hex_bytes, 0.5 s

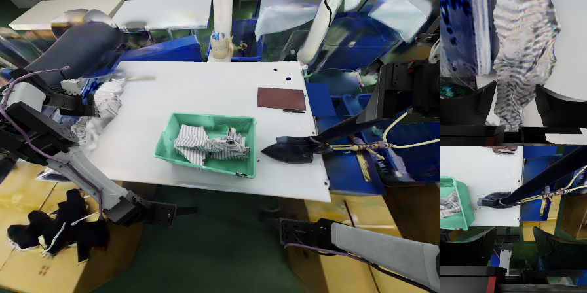R 362 273 188, 5 90 44, 100 -2 -9, 87. L -682 500 425, -14 84 52, 99 16 1, 86. Camera 567, -5 91 42, 100 6 0

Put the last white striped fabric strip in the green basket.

8008008008008008000007CA7FF8A080080A7F80CF
